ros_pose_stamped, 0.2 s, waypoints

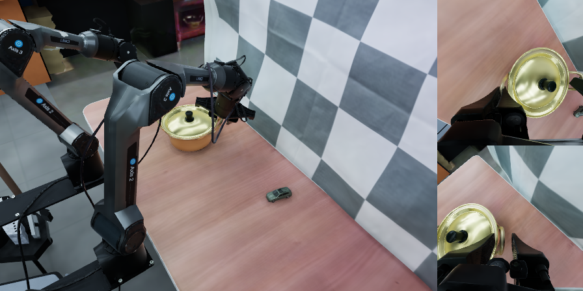R 383 71 92, 17 47 -87, 75 -63 -19, 33. L 232 200 88, 29 -5 -95, 71 -65 25, 6. Camera -15 -541 645, 40 63 -67, 85 -53 0
right_pose: {position: {x: 0.3832, y: 0.0706, z: 0.0919}, orientation: {x: -0.884, y: -0.389, z: -0.179, w: 0.185}}
right_gripper: {position: 0.0328}
left_pose: {position: {x: 0.2319, y: 0.2003, z: 0.0885}, orientation: {x: 0.901, y: 0.407, z: 0.125, w: 0.084}}
left_gripper: {position: 0.0057}

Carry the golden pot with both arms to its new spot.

right_pose: {position: {x: 0.3864, y: 0.0744, z: 0.0878}, orientation: {x: -0.883, y: -0.389, z: -0.185, w: 0.184}}
right_gripper: {position: 0.0320}
left_pose: {position: {x: 0.2321, y: 0.2000, z: 0.0888}, orientation: {x: 0.900, y: 0.407, z: 0.129, w: 0.084}}
left_gripper: {position: 0.0000}
